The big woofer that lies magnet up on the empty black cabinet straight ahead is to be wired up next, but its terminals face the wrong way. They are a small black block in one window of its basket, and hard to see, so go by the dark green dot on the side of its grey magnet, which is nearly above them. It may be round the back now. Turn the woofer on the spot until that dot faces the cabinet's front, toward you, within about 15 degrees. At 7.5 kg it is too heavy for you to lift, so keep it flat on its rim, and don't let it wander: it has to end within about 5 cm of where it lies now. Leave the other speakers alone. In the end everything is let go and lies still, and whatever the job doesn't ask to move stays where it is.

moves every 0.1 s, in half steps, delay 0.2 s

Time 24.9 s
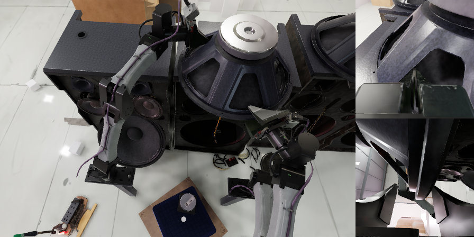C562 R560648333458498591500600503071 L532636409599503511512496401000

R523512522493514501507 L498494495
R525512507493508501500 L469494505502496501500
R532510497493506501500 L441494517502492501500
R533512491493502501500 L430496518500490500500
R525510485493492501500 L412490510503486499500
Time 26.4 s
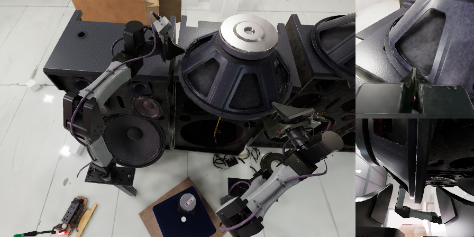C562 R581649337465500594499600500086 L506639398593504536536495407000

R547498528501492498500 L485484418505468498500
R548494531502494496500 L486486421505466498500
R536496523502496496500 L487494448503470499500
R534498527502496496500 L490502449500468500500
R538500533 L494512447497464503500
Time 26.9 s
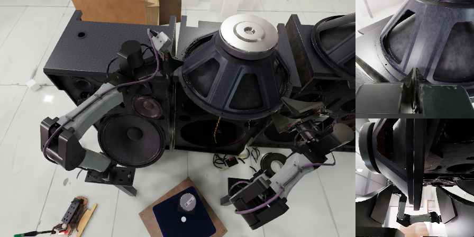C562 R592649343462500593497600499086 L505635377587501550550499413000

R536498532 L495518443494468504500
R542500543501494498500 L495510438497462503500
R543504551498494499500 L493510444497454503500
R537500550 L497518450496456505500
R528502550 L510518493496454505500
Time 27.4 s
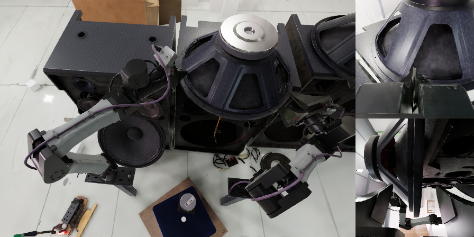C562 R600649349461500592497600499086 L509634365579500562562499421000

R519506549502498496500 L515518534497452505500
R516508547 L520516547497458505500
R509508537 L526500543500472500500
R501506527 L521476536505482494500
R497506521 L520462533507488490500
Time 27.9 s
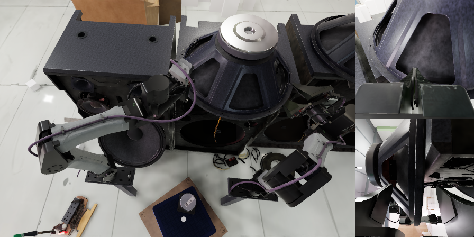C562 R603649357458500591498600499086 L515640362564507577577502436000

R498508519 L522466528507494490500
R500508515 L520472523503496493500
R498508514 L518478519503498493500
R498508514 L518478517503498493500
R498508514 L516480518503498495500
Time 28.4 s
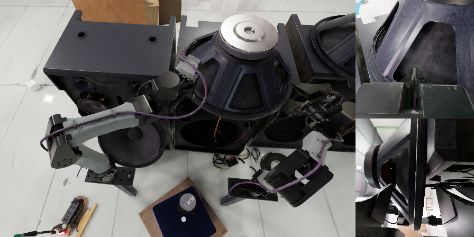C562 R602648360458500591499600500086 L519639366560505580580501440000

R497510512 L518480519503498495500
R499510511 L514480517503498495500
R500510509 L507482514503498495500
R500510509 L503484512503498495500
R501510507 L501482512503498495500
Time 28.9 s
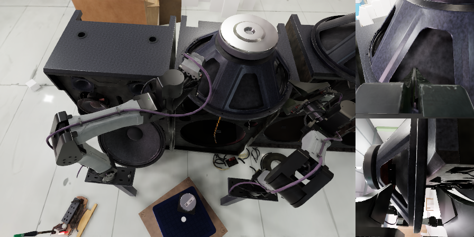C562 R601648361458500591499600500086 L522638368560505580580501440000

R501510507 L501482512503498495500
R501510507 L501482512503498495500
R502510505 L502486510503498495500
R501508503 L501490507
R504508502 L501496503
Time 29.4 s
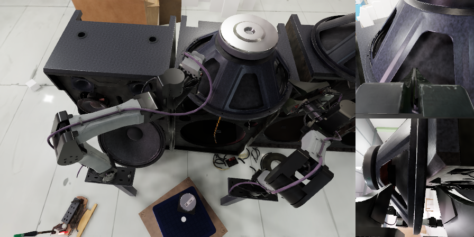C562 R601649361459500591499600500086 L522637369559504581581501441000

R502508501
R502506501
R502504501
hold
hold
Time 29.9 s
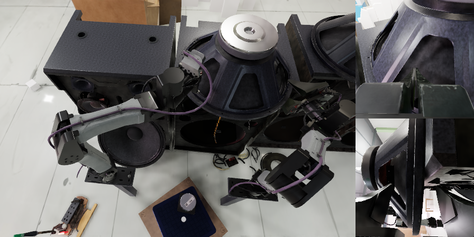C562 R601649362459500591499600499086 L522636370559503581581500441000

hold
hold
hold
R500500500500500500460
R500500500500500500460
R500498500500500500460
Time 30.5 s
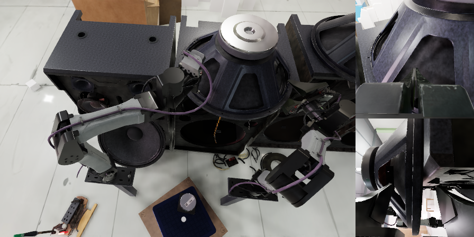C562 R601650362459501591498600499078 L522636370559502581581500441000

R500500500500500500460
R500498500500500500460
R500502500499500502470
R500502500499500502469
R500502500499500502469
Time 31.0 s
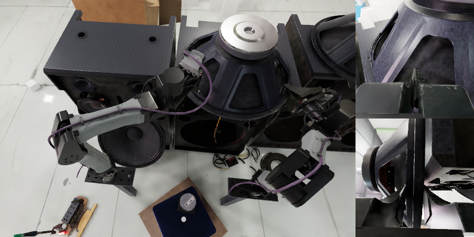C562 R601649362459500591499600499031 L522636370559502581581500441000

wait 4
R492502494500492500490 L486502516500496500500
R484502488500486500490 L472502533500492500500
R474502479500480500490 L460502548500490500500
R467502472500474500490 L457502551500492500500
R460502462500472500490 L455502554502494501500
R451502453500468500490 L445500567502492501500
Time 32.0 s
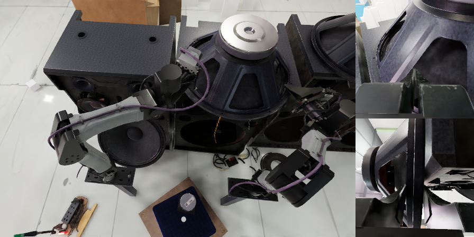C562 R601649362459500591499600499031 L520636373558503582582500442000

R445502446500468500490 L441498572503492499500
R440502439500468500490 L438494577503492499500
R433502434500466500490 L436492581505490498500
R429502430500466500490 L435490584505490498500
R428502427501464498490 L438488588506490496500
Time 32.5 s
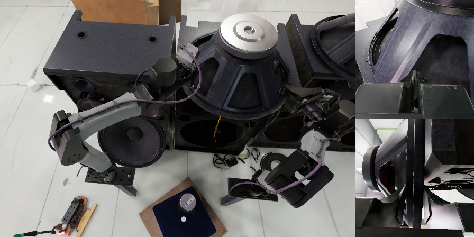C562 R601649361459500591498600499031 L521638375570506572572499430000

R422502425499462497490 L436486596508488497500
R419502423499460497490 L437482603508486497500
R419502423499460497490 L441482605508486497500
R419502423501460498490 L444482608509486495500
R419502423501460498490 L446482607511486496500
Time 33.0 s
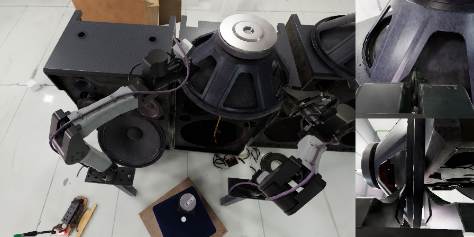C562 R598649358461501592498600498031 L520639378581507558558497419000

R418502425500460500490 L449482606511484496500
R418502425500460500490 L452480605511482496500
R418502425500460500490 L453480606512480497500
R415502426500460500490 L456480605513478495500
R415502426500458500490 L458480606513478495500
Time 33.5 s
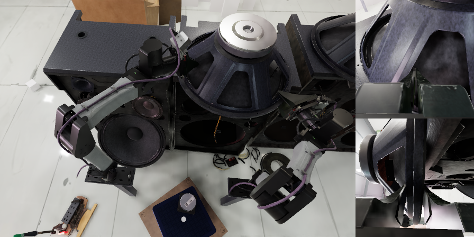C562 R594649353461501592498600499031 L519639383589507546546494412000

R413502427500458500490 L458480606513478495500
R413502427500458500490 L461482608513478495500
R412502429500458500490 L462482606513478495500
R410500428498458499490 L464482607513478495500
R409502430498458499490 L467482606515480496500
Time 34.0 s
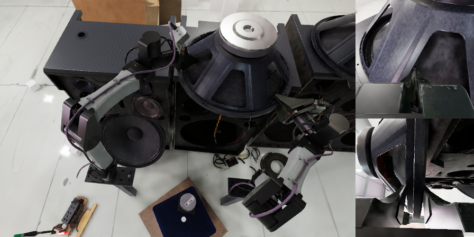C562 R590649350462500593498600499031 L520639388593507537537493408000

R406502431498458499490 L469482607515480496500
R405500430499456502490 L469482605515480496500
R402500431499454502490 L472482604515478496500
R402500431499454502490 L473482602515478496500
R398500429499452502490 L475482603515478496500
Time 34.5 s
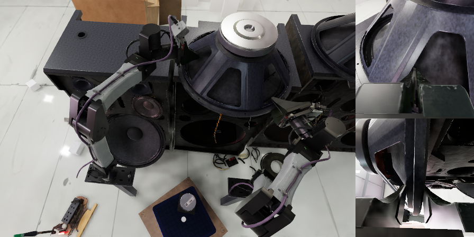C562 R585649346465501593499600499031 L521639393596506527527492404000

R395500427499452502490 L477482602515476496500
R393500426499450502490 L479482598515474496500
R391500426499450502490 L482482597515470496500
R390502427501448503490 L483484594515468496500
R388500427501446503490 L487484591515468496500
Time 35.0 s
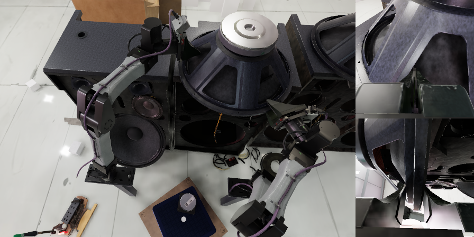C562 R581649344466501594500600498031 L522639397598506521522491403000

R390500427499448502490 L488484587515468496500
R390500427499448502490 L492484584515468496500
R390500427499448502490 L495484582515468496500
R388502427499446502490 L500486581515470496500
R388502427499446502490 L503486579515472496500
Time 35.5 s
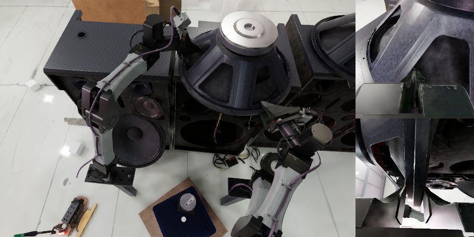C562 R575649342467501594500600499031 L523639402597506522523491403000

R387502426499444502490 L505486575515474496500
R387502426499444502490 L509486572515478496500
R387502426499444502490 L513486568515480496500
R388502427499446502490 L517488563515484496500
R388502427499446502490 L520488558515486496500
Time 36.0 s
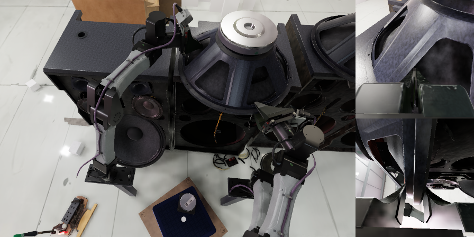C562 R569649341468501595500600499031 L526638407597506524524491403000

R390502427499446502490 L524488553515490496500
R392502428500446500490 L527488546515492496500
R403502429500446500490 L522490539515492496500
R406502431500446500490 L521490536515492496500
R406504431498444499490 L522490534515492496500
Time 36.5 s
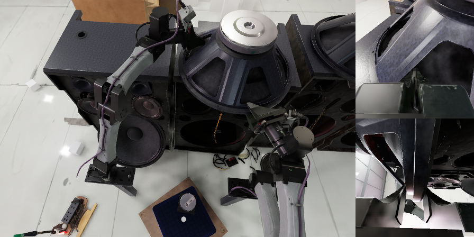C562 R562649341469501595499600499031 L528638411597506522523491403000

R404502432498444499490 L524490533515494496500
R402502431500444500490 L527490532516496494500
R401502428500442500490 L530490529516498494500
R401500428501442498490 L534490527516500494500
R407500429501440498490 L530490525515498496500
